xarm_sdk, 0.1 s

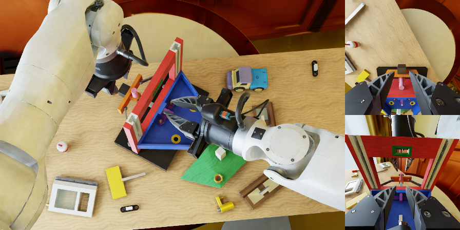R 384 -24 191, 54 75 -38, 81 -58 0, 24. L 459 79 180, -6 -10 -99, 81 -58 1, 34. Camera 110 14 1064, 29 -4 -96, -12 -99 0
right.set_servo_cartesian([383.5, -24.4, 191.2, -179.9, -67.7, 54.3])
right.set_gripper_position(252)
left.set_servo_cartesian([459.3, 78.8, 179.7, 179.6, 6.7, 54.3])
left.set_gripper_position(368)

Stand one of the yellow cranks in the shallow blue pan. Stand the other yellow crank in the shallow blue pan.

right.set_servo_cartesian([383.6, -24.4, 191.2, -179.9, -67.8, 54.2])
right.set_gripper_position(253)
left.set_servo_cartesian([458.3, 81.7, 179.1, 179.8, 6.6, 54.5])
left.set_gripper_position(375)
